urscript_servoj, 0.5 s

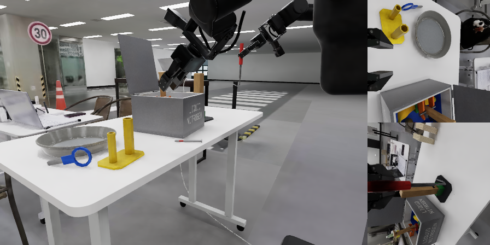R joints -52 -97 41 -137 75 -40 8, 404 -245 321, 62 45 -64, -58 82 1, 18. L joints 4 119 -31 -146 114 -14 41, 376 337 202, 68 6 -73, 8 -100 0, 40. Camera -48 826 240, 59 -78 -23, -80 -60 0
servoj([-0.9019, -1.6885, 0.7198, -2.3834, 1.3157, -0.7018, 0.1478]) # right
rq_move(211) # right
servoj([0.0739, 2.0773, -0.5383, -2.5422, 1.9822, -0.2490, 0.7080]) # left
rq_move(160) # left

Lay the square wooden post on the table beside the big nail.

servoj([-0.9012, -1.6895, 0.7201, -2.3839, 1.3157, -0.7012, 0.1477]) # right
rq_move(245) # right
servoj([0.2887, 1.5191, -0.4133, -2.6962, 1.4418, -0.0300, 1.1839]) # left
rq_move(125) # left
